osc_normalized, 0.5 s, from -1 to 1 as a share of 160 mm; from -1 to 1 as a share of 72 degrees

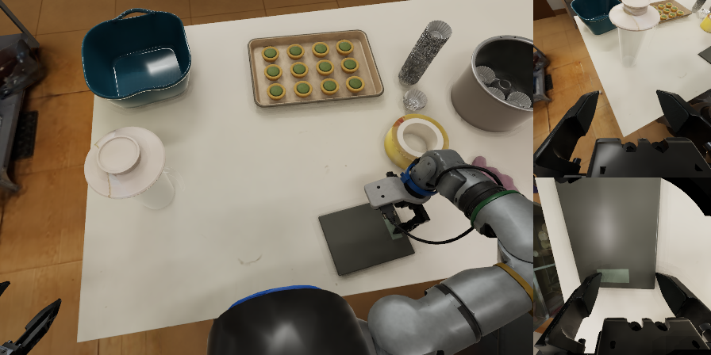R 197 -281 23, -17 22 -96, 98 -3 -18, 80. L 163 341 193, 71 -40 -58, -48 -88 2, 82. Camera 82 13 652, 37 -8 -92, -22 -98 0

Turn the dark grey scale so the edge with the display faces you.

[-0.001, 0.002, -0.001, 0.000, 0.000, 0.000, -0.95, 0.000, 0.000, 0.000, 0.000, 0.000, 0.000, -1.00]
